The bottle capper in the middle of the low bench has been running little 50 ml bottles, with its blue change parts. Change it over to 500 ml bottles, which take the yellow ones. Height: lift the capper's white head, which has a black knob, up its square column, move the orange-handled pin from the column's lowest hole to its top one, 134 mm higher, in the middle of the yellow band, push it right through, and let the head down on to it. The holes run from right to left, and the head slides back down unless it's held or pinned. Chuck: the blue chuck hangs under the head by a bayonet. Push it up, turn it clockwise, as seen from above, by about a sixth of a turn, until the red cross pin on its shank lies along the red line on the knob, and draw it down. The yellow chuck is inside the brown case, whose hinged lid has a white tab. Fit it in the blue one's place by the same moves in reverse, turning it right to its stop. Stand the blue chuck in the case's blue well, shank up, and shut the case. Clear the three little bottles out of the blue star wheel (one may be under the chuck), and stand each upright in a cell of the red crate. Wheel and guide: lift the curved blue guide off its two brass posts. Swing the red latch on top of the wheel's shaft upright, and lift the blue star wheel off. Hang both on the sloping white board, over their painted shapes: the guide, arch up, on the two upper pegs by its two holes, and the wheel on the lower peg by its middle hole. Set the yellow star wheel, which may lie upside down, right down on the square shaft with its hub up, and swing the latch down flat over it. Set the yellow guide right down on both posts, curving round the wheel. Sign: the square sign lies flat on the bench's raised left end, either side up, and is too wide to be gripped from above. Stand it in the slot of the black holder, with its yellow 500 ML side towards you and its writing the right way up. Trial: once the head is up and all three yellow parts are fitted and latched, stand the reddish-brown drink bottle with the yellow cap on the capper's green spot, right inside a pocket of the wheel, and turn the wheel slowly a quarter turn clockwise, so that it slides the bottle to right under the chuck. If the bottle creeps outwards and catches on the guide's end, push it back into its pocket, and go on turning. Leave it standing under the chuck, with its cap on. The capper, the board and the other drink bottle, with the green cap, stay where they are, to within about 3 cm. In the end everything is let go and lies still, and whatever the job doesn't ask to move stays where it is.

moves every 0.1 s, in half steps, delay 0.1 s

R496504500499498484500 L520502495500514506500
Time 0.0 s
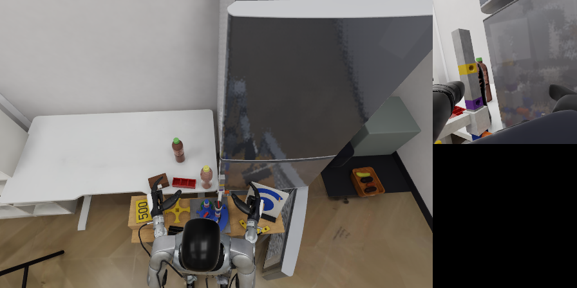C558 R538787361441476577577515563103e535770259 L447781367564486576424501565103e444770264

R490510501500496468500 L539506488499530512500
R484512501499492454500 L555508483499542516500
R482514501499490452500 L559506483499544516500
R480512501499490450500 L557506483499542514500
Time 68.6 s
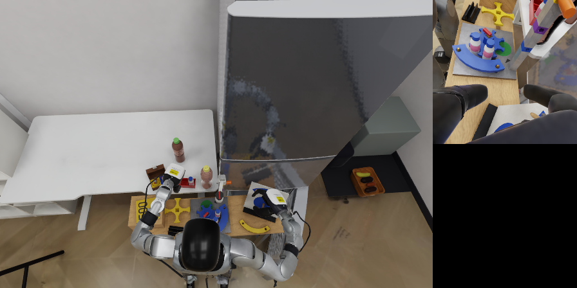C558 R555790348427567514494473596044e567752269 L457798378515599506522491597043e425761299

L523502437497540488500
L541502440497542486500
L555504443497542486500
L559508443495542488500
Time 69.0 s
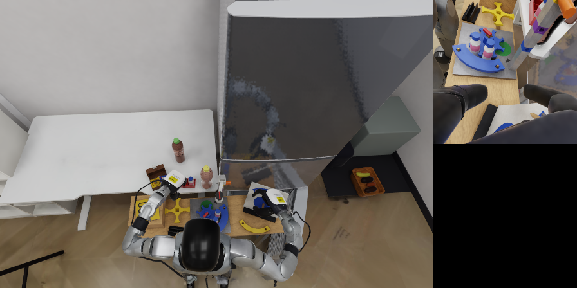C558 R555790348427567514494473596044e567752269 L461799367520598499544491590044e419757293

L540506462495526490500
L544512460493526490500
L552512457493528490500
L544510462494524492500
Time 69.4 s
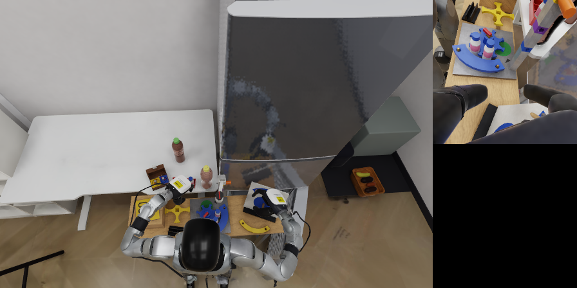C558 R555790348427567514494473596044e567752269 L470801360523597494560491580044e419756293

L550510459493526490500
L558512457493528490500
L552510463493524490500
L554514461494524492500
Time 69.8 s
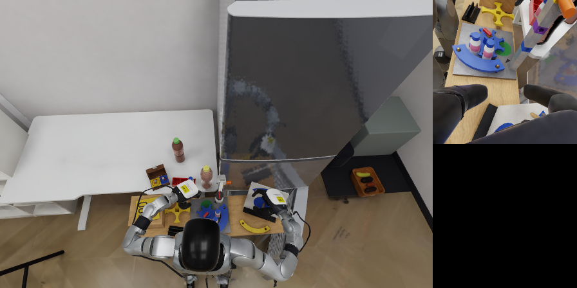C558 R555790348427567514494473596044e567752269 L479803353525596488572490569044e420757295

L560514459494526492500
L562514459494526492500
L562514459492526492500
L564516458492526492500
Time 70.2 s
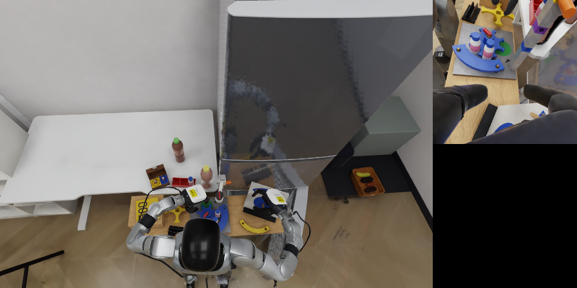C558 R555790348427567514494473596044e567752269 L489806347525595482582489557044e423759298

L564514458492524492500
L546512465492516494500
L535516472494512496500
L529518476494508496500
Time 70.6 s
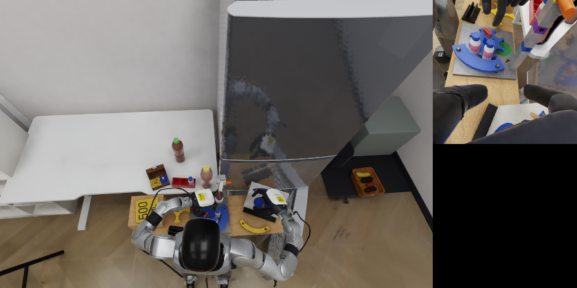C558 R555790348427567514494473596044e567752269 L499808341524594477588489546044e427762301

L527518478496508496500
L523514479496506494500
L521512483496506494500
L519508485494504494500
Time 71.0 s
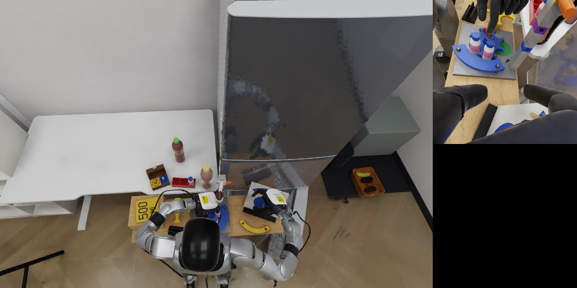C558 R555790348427567514494473596044e567752269 L502812338523594476590489542044e429764302

L517508483494504496500
L517506485494502494500
L517506485496504494500
L515504487496502494500
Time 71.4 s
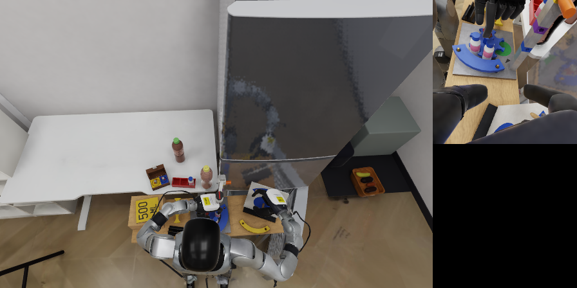C558 R555790348427567514494473596044e567752269 L504814337523594475591489540044e431764302

L511500489496502496500
L510496491496500496500
L508496492494500496500
L506496494494498496500
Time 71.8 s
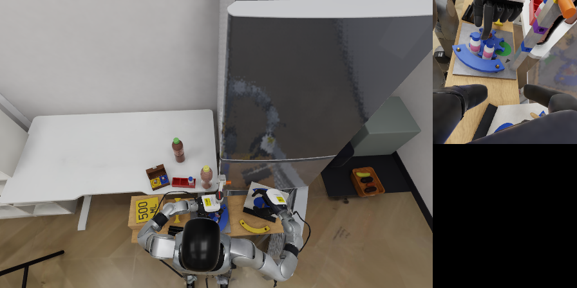C558 R555790348427567514494473596044e567752269 L505815336522594475592489538044e431765303

L506494492494500494500
L506494494496498494500
L506494494496500494500
L506494496
L504496498
hold
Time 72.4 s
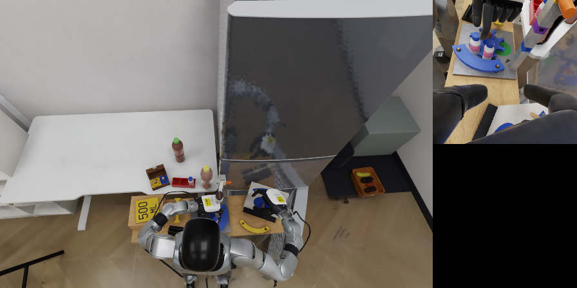C558 R555790348427567514494473596044e567752269 L506814335524593473591488539044e431765303

hold
hold
hold
L502512496
L502520492
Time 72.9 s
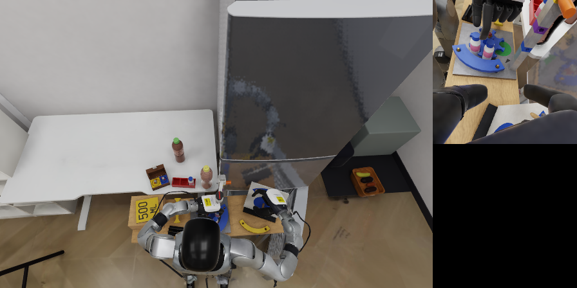C558 R555790348427567514494473596044e567752269 L506814335525593473591487539044e431765302

L499528490
L498526492
L500522492
L502520492
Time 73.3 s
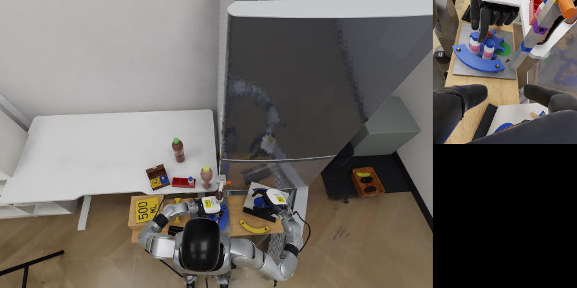C558 R555790348427567514494473596044e567752269 L507817334525593473591486539044e432766302

L502522492
L500522494
L500520494
L498516494
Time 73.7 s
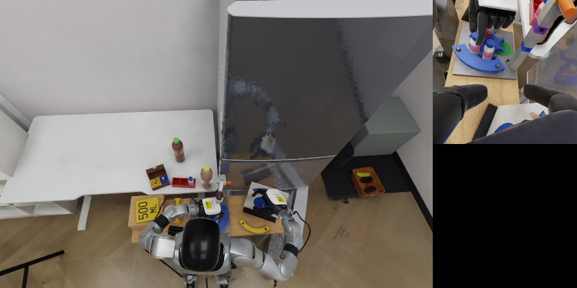C558 R555790348427567514494473596044e567752269 L507820333525593473591486539044e433766301

L500510496
L498508496
L498506498
L498506498500500502460
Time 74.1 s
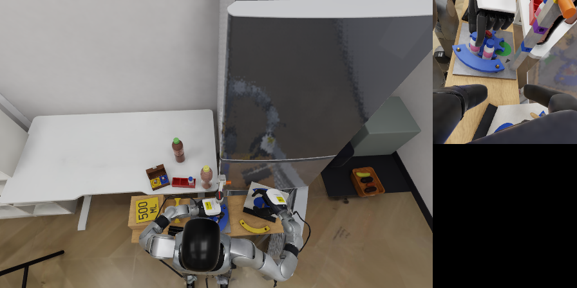C558 R555790348427567514494473596044e567752269 L507820333525593473591486539044e433767301

L498506498500500504460
L498504498500500502474
L498504498500500502485
L498502498500500502485
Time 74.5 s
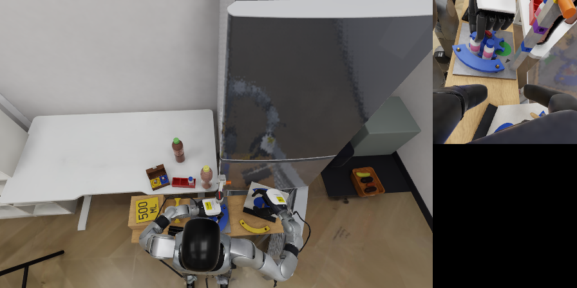C558 R555790348427567514494473596044e567752269 L507821333525593473591487539021e433767301

L498504498500500502485
L498502498
hold
hold
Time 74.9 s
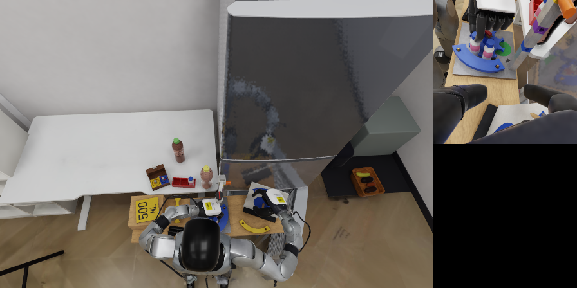C558 R555790348427567514494473596044e567752269 L507821333525593473591487539021e433767301

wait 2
L498490498
L498478498
L500468500
L504458504
L496440502502496494490
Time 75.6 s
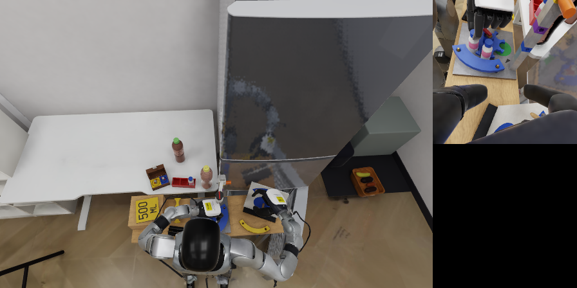C558 R555790348427567514494473596044e567752269 L506819331521594472592490538021e432766300

L486426497502494494490
L463430490502488494490
L449442487504482492490
L439450483504480492490
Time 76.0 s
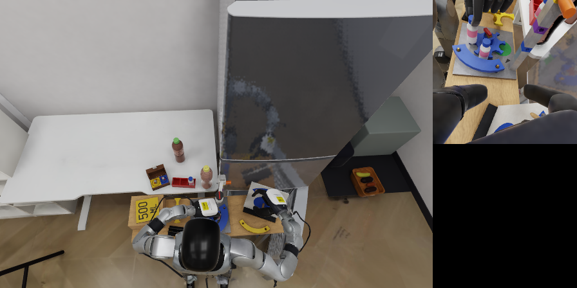C558 R555790348427567514494473596044e567752269 L500812329522593472590492543021e427763296

L464458494506486492490
L464452510507484490490
L455452518508478492490
L433450520506472494490
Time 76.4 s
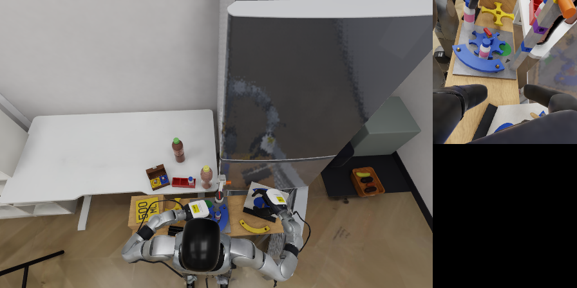C558 R555790348427567514494473596044e567752269 L490807326525593474585492552021e419758286

L459454522506480492490
L462454538508480492490
L459452550508478492490
L443452553506472496490
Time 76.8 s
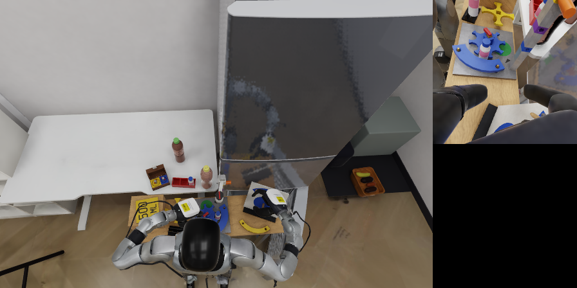C558 R555790348427567514494473596044e567752269 L480802328528593478578491562021e415750280

L460460546506478494490
L465460556506478496490
L466460568506478496490
L456458579504474498490
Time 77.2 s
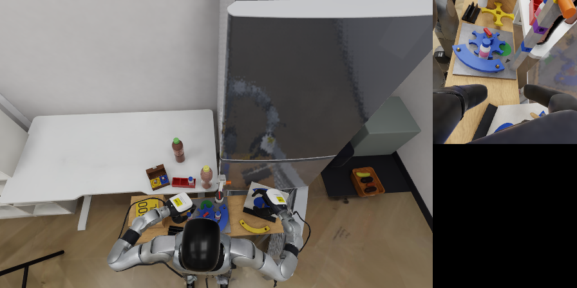C558 R555790348427567514494473596044e567752269 L473797335531593482570490571021e413745279

L465468560504478496490
L469468564504480498490
L472466576506480498490
L467462590504476498490
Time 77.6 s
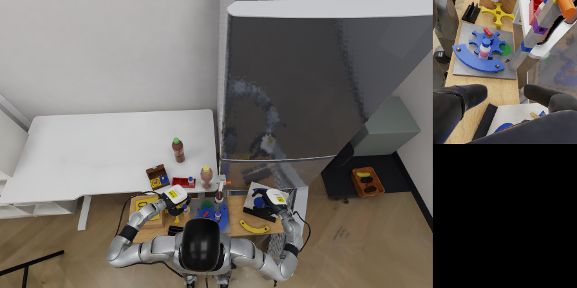C558 R555790348427567514494473596044e567752269 L468793345533593486561490578021e412744282

L473476562502480498490
L477478563502482498490
L480474575504482500490
L479468593504480498490
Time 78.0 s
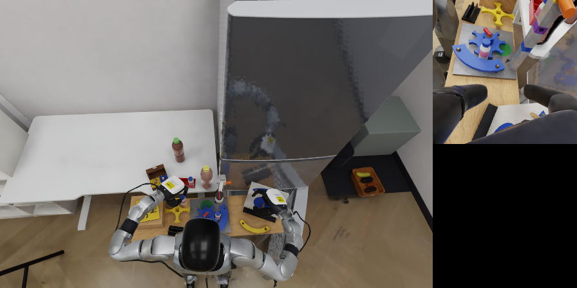C558 R555790348427567514494473596044e567752269 L465790356534594490554490584021e412745288

L480478567502482498490
L482482565502484498490
L486476575504484498490
L491470587506484498490
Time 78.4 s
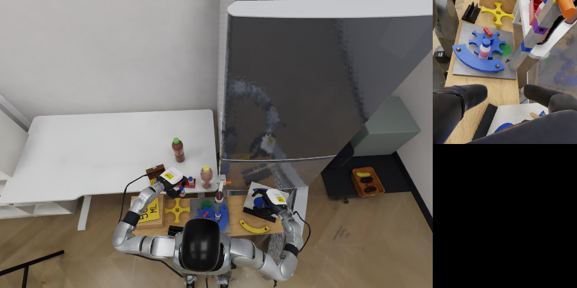C558 R555790348427567514494473596044e567752269 L463788367535593492547490588021e414746296

L486478573504484500490
L483496557504488502490
L485506547504490502490
L486508543506492500490
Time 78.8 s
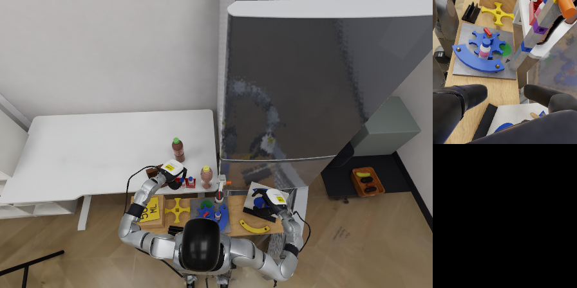C558 R555790348427567514494473596044e567752269 L463788376535593493542491591021e417747304

L488500539510494499490
L490494537510494499490
L492488536512494499490
L494486536512494497490
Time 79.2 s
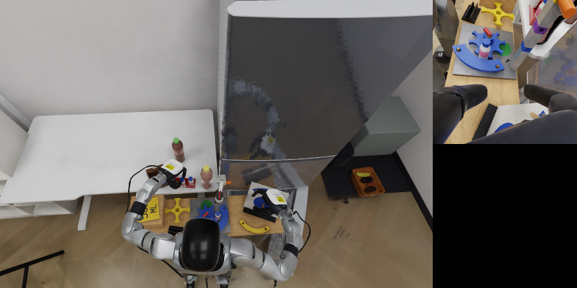C558 R555790348427567514494473596044e567752269 L462793379535593492540493592021e419749306

L492486536512494497490
L492488534510496499490
L492488529508496500490
L491486523506496502490
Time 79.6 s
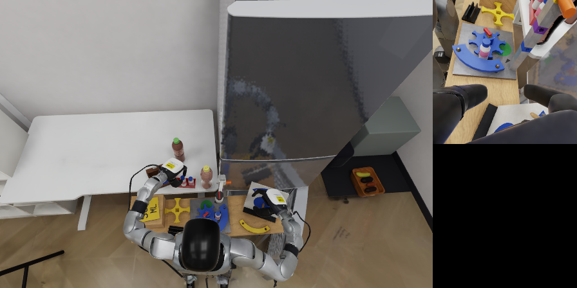C558 R555790348427567514494473596044e567752269 L463793382536593494538491592021e420750307

L491486519506496500490
L491486517506496500490
L491486515506496500490
L489486515506496500490
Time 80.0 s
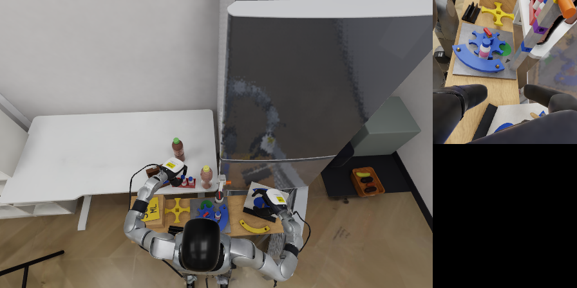C558 R555790348427567514494473596044e567752269 L463793382536593495539490592021e421750308

L491486515506498500490
L493486512
L497488510
L500488506
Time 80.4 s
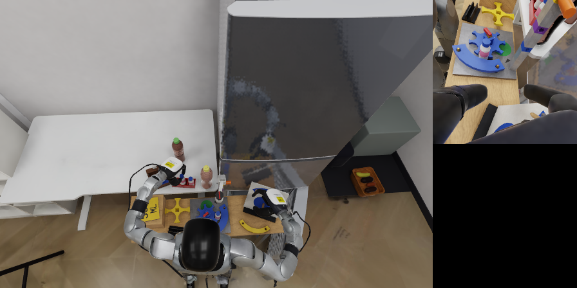C558 R555790348427567514494473596044e567752269 L461793384535593496537490592021e421750308

L502490504
L504492504
L502494502
L502496500
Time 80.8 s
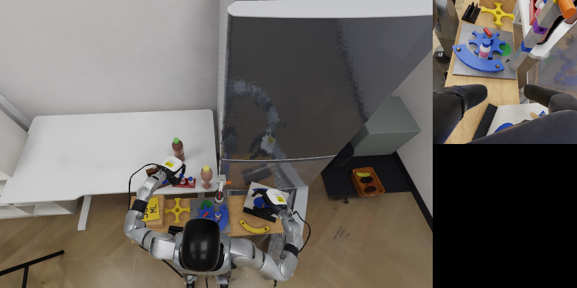C558 R555790348427567514494473596044e567752269 L461792384536593497537489592021e421750308

hold
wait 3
L502504502
L504510506498498498490
L504510506
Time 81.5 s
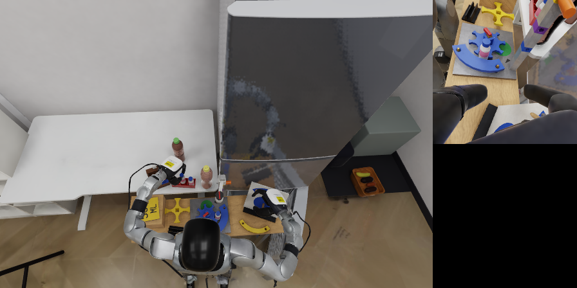C558 R555790348427567514494473596045e567752269 L461792385536593498537488592021e421750308

L504516502
L502518498
L502520498
L500522498
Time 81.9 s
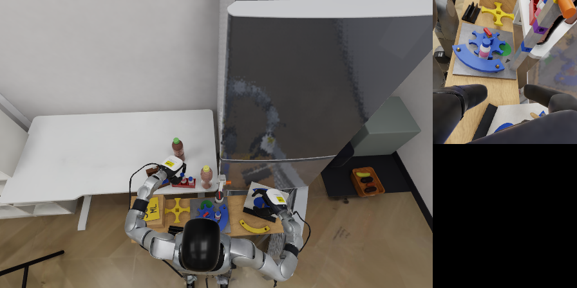C558 R555790348427567514494473596045e567752269 L462792386537593498536487592021e421750309

L500526496
L500528494
L502526494
L500530492
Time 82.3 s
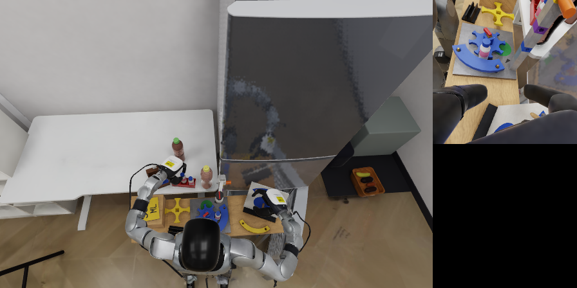C558 R555790348427567514494473596045e567752269 L462794386538593499536486592021e422751309

L500534492
L500528494
L502528494
L502528494
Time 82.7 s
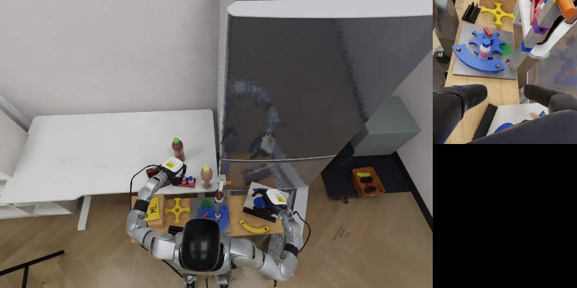C558 R555790348427567514494473596045e567752269 L462797386537593499536487592021e422751309

L502528494
L502522492
L502516492
L502512494
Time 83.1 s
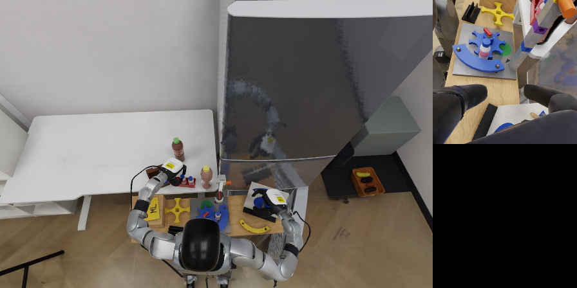C558 R555790348427567514494473596045e567752269 L461799386537593498536487592021e423752309

L504512494
L504512494
L502508496
L500506496
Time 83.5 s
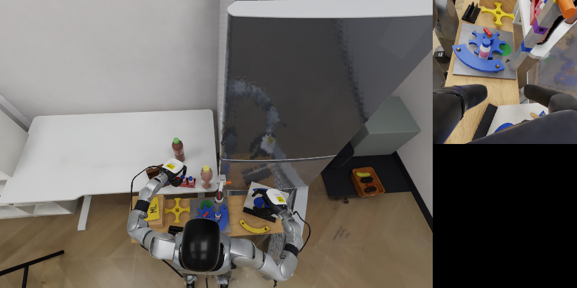C558 R555790348427567514494473596045e567752269 L462800385537593498537488592021e423752309

L500504498
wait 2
L500502498498500500529
L500502498498500500529
L500502500498500500516
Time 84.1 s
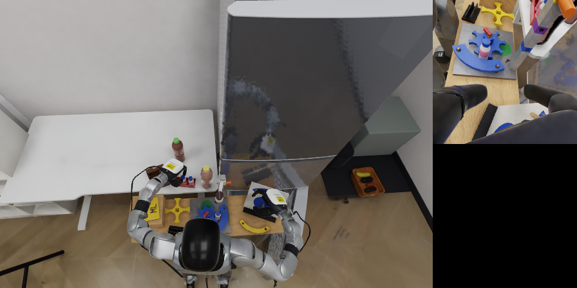C558 R555790348427567514494473596045e567752269 L462800385537593497537488592028e423752309

L500500500500500500506
hold
hold
hold
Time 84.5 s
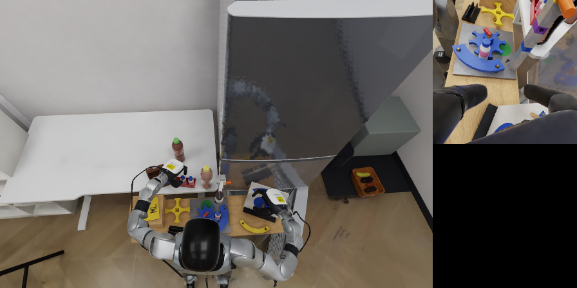C558 R555790348427567514494473596045e567752269 L462801385537593497537489592036e423752309

L489466491498504500512
L479434479496506500512
L496432456494512498508
L525448441494516494500
